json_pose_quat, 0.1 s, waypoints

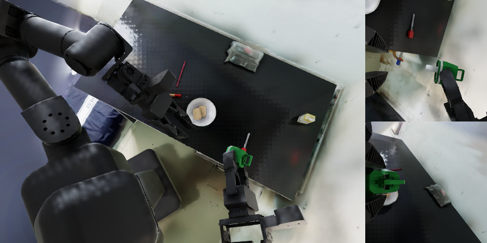R 363 -39 267, 47 75 -46, 35 -64 -69, 40. L 284 99 240, 35 -77 -52, -78 -55 30, 29. Camera 228 19 808, 11 19 -98, 87 -49 0
{"right": {"position": [0.363, -0.039, 0.267], "rotation": [0.423, -0.852, -0.055, -0.304], "gripper": 0.040}, "left": {"position": [0.284, 0.099, 0.240], "rotation": [0.332, 0.806, -0.335, 0.357], "gripper": 0.029}}

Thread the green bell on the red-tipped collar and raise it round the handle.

{"right": {"position": [0.366, -0.045, 0.233], "rotation": [0.427, -0.818, -0.209, -0.324], "gripper": 0.000}, "left": {"position": [0.258, 0.179, 0.242], "rotation": [0.325, 0.863, -0.285, 0.260], "gripper": 0.030}}
